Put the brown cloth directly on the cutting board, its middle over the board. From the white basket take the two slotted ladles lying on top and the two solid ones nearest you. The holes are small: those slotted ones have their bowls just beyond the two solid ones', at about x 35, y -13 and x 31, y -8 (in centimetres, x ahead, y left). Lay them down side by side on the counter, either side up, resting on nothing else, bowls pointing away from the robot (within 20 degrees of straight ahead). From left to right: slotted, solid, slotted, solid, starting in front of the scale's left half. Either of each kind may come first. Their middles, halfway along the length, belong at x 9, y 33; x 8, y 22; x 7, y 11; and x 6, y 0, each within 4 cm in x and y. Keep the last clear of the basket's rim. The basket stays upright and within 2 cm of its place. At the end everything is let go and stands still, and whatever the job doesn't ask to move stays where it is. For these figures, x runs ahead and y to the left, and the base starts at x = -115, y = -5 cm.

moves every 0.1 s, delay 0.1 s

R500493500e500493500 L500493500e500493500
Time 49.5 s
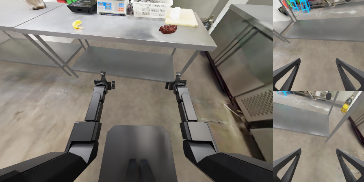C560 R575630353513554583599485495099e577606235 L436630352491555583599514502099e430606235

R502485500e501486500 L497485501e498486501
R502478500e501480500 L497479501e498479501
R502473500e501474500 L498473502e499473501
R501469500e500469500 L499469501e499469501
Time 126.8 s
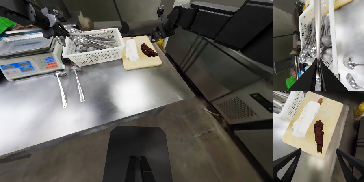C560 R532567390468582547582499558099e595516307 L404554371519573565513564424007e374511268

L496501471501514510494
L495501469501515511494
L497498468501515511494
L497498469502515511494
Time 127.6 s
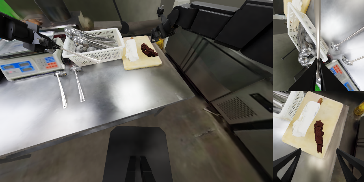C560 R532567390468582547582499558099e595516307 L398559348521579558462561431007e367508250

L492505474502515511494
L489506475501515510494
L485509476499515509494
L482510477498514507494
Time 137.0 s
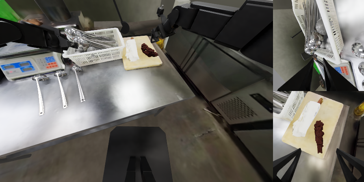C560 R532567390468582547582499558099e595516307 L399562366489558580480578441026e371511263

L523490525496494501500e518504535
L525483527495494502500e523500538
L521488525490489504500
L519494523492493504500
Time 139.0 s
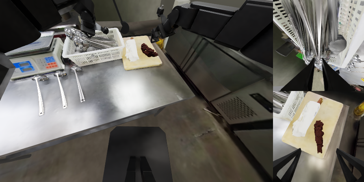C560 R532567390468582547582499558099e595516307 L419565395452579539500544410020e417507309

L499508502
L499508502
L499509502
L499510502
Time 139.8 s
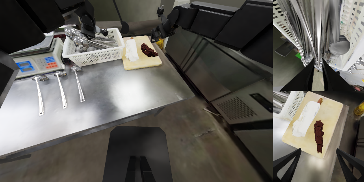C560 R532567390468582547582499558099e595516307 L416568396452579538500543410020e419508310

L503504500
L502503500
L502503500
L501502500
L501502500
L499507502
L497512504499499501500
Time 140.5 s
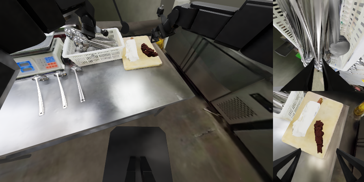C560 R532567390468582547582499558099e595516307 L417569396452579538500543410020e420508310

L495513503
L495511503
L495507502
L495506501
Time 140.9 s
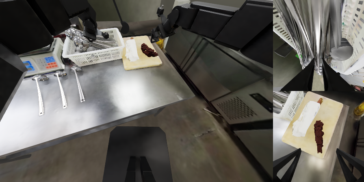C560 R532567390468582547582499558099e595516307 L416573398451579537500543410020e424510311

L497507502
L497508502
L497507501
L496508501
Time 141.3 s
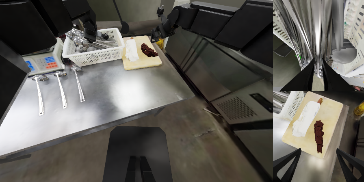C560 R532567390468582547582499558099e595516307 L415575399451579537500543410020e425511312

L496508499499499500493
L495507498499498501493
L495506497
L496505497
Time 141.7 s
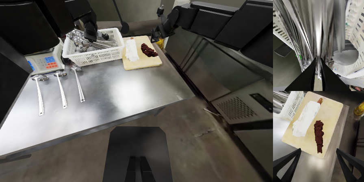C560 R532567390468582547582499558099e595516307 L415576399451579538500543410013e427511313

L496505497
L495505497
L495505497499499500488
L496505497499499499488
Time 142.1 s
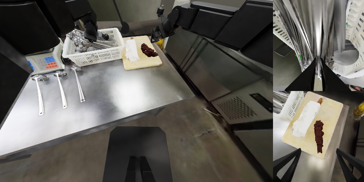C560 R532567390468582547582499558099e595516307 L415576399451578538500543410011e427511313

L496505497499499500492
L495504497499499500492
L496505497499499500492
L492498496
L489492494
L487484493
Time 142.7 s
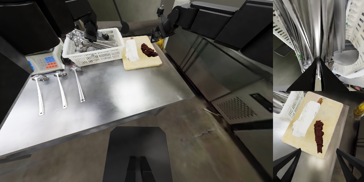C560 R532567390468582547582499558099e595516307 L415576399450578537500543410009e426511313

L483478492
L479472492503500499492
L482467494505500498492
L486462492509502497492
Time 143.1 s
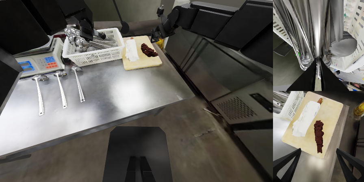C560 R532567390468582547582499558099e595516307 L410571396449578536500542409009e419509309

L488457491512503497492
L487457488512505497492
L487458488511504497492
L493464491509504498492
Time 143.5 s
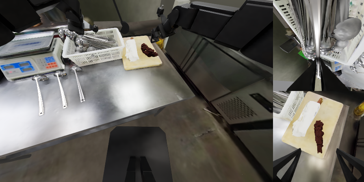C560 R532567390468582547582499558099e595516307 L404559392452574547498553415009e404505301

L496468493508503498492
L496475495507502499492e483498485
L494479495505501499492e485500487
L495487496503501499492
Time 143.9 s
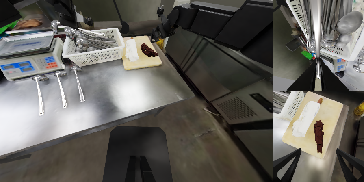C560 R532567390468582547582499558099e595516307 L403550390455571555496560420009e397503296

L496492497
L496494497
L495494497
L495494497
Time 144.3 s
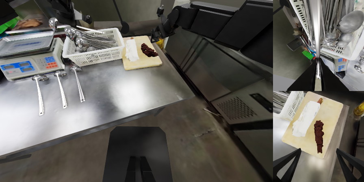C560 R532567390468582547582499558099e595516307 L404549390456570556496561421009e395503294

L494494498
L494495498
L494494497
L489496490501500500492
L485497483501502501492
L477499473501504502492
L474501467501506503492
L480503471500506502492
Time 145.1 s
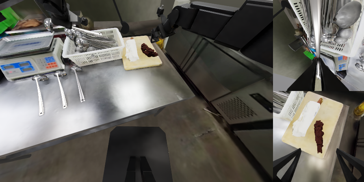C560 R532567390468582547582499558099e595516307 L399548384457568559491562422009e390504289

L483504470500506503492
L484504469500507504492
L480506463499507503492
L481504472499504502492
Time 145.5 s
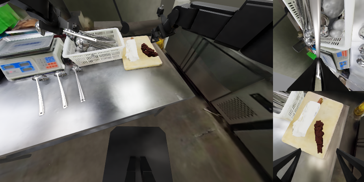C560 R532567390468582547582499558099e595516307 L392550374460566563482562423009e380505278

L483504473500504503492
L484504470500507504492
L480506462499507503492
L480504469500503502492
